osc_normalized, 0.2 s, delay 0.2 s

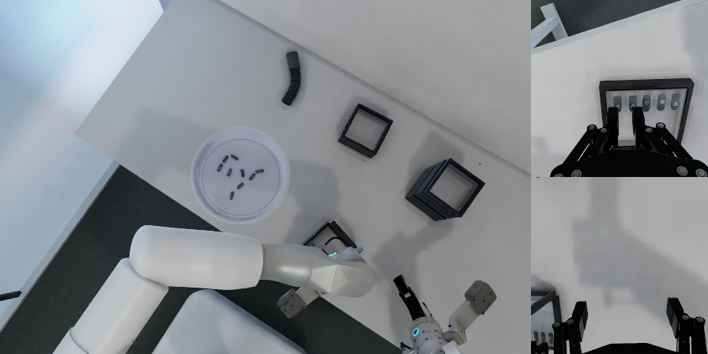R 469 -225 98, 36 12 -93, -30 -92 -24, 72. L 427 -50 37, 0 1 -100, 30 95 1, 13. Camera 397 95 1158, 11 7 -99, 53 -85 0

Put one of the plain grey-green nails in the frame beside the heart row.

[0.000, 0.000, 0.000, 0.000, 0.000, 0.000, -1.00, 0.033, 0.178, 0.053, 0.000, 0.000, 0.000, 0.67]
